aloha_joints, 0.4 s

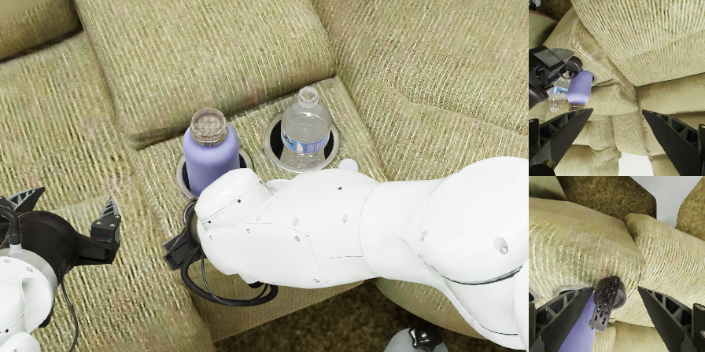R joints -37 -88 -28 -43 -75 -16 19, 462 18 28, 37 19 -91, -45 89 0, 73. L joints 66 -40 -23 -91 119 -7 -23, 472 157 162, 75 -25 -62, 34 94 3, 80. Camera 84 13 1014, 40 -8 -91, -21 -98 0
[1.151, -0.696, -0.395, -1.593, 2.077, -0.130, -0.402, 0.99, -0.641, -1.528, -0.488, -0.749, -1.315, -0.279, 0.333, 0.90]

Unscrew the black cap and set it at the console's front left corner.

[1.151, -0.697, -0.394, -1.593, 2.076, -0.130, -0.401, 1.00, -0.481, -1.264, -0.452, -1.299, -1.255, -0.266, 0.595, 0.92]
